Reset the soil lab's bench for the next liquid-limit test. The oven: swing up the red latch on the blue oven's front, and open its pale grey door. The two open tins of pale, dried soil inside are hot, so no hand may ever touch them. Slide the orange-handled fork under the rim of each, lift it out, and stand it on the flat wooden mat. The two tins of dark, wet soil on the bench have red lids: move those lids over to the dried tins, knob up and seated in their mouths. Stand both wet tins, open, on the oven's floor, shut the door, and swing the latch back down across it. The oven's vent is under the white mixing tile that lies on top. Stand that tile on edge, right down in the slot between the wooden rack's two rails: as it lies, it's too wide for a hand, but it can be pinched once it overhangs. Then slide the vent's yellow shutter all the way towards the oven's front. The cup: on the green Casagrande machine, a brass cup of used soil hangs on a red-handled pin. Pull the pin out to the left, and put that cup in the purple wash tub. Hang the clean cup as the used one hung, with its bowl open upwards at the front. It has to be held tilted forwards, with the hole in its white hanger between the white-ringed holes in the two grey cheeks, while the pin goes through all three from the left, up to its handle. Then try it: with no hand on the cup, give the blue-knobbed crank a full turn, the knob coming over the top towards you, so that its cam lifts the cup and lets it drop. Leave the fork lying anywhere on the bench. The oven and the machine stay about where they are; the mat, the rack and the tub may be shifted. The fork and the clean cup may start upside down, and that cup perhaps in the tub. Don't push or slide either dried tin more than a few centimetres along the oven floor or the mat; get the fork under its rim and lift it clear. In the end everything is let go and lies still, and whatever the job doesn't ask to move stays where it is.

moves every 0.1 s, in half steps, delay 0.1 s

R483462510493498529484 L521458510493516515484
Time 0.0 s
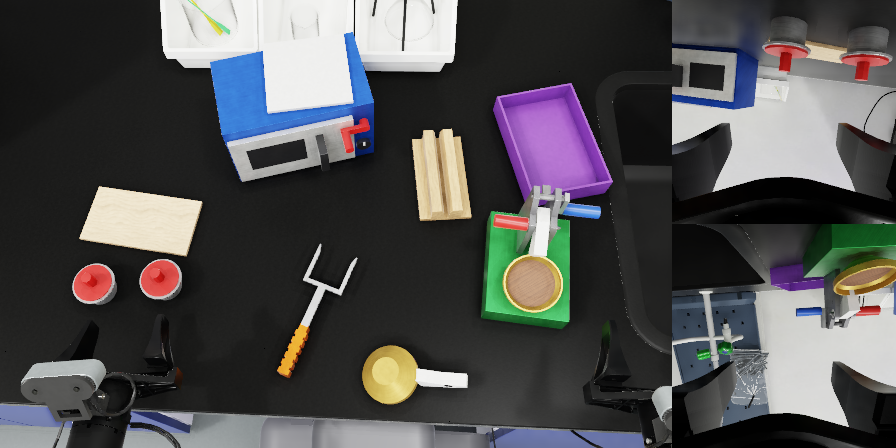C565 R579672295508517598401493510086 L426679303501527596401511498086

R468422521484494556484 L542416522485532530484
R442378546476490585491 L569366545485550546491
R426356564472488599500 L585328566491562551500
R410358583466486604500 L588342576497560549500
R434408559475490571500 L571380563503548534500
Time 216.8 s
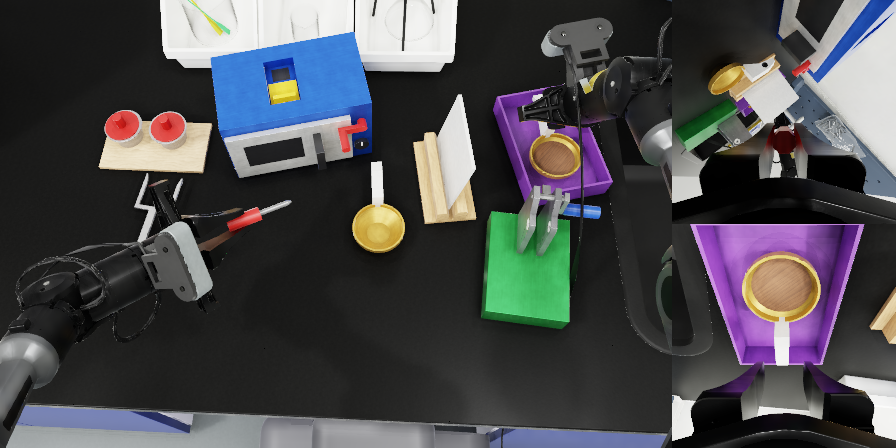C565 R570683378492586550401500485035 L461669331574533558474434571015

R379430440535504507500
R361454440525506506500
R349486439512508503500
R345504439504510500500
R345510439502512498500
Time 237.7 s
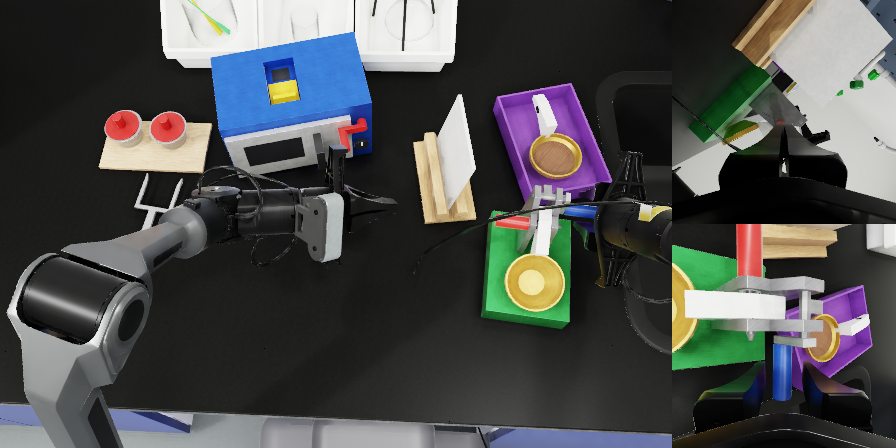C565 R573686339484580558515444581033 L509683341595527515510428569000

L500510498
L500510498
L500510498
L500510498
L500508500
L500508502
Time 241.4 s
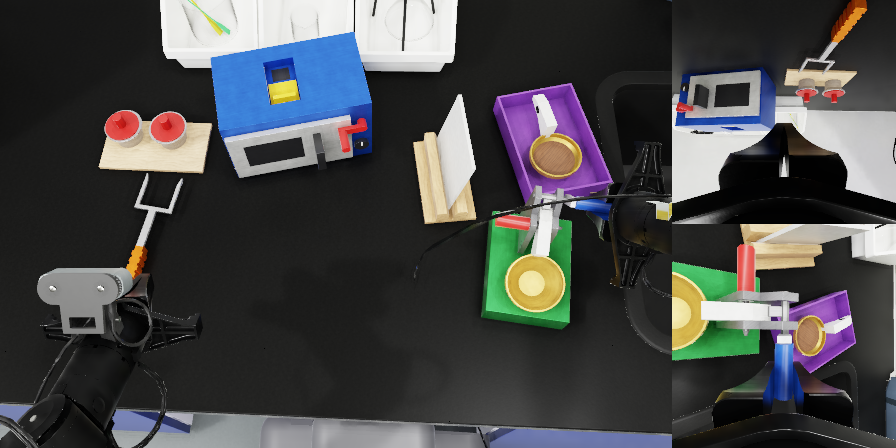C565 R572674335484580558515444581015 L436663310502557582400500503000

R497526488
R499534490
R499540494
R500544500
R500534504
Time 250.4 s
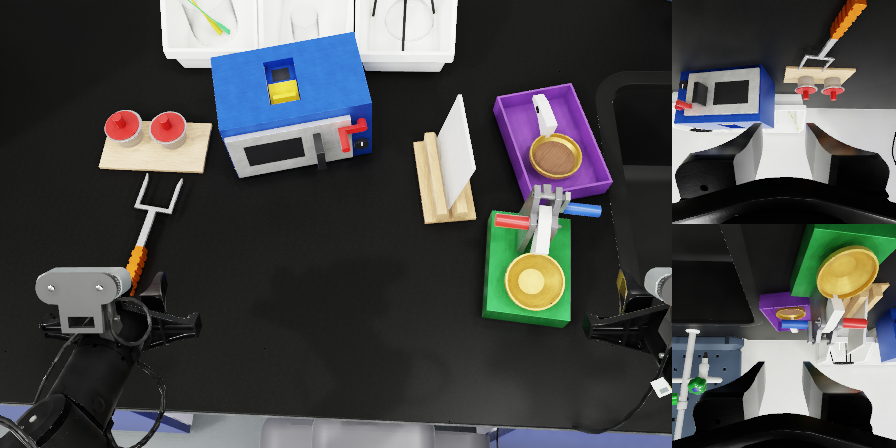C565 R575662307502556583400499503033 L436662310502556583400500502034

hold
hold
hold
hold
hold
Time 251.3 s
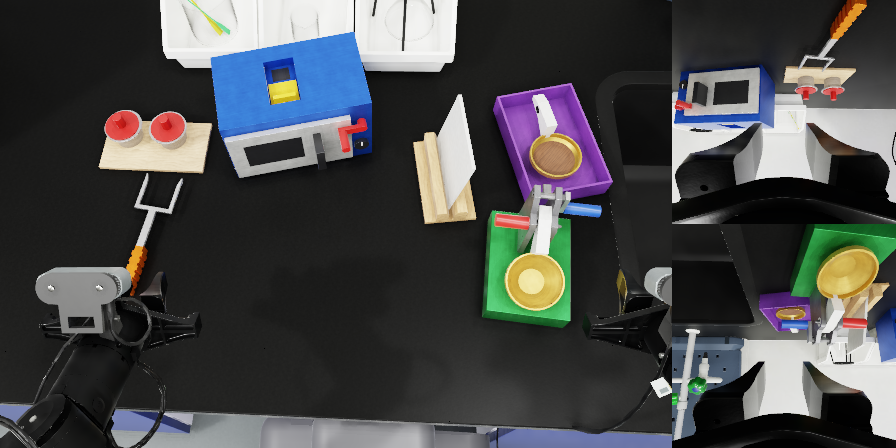C565 R575662307502556583400499503033 L436662310502556583400500502034

done
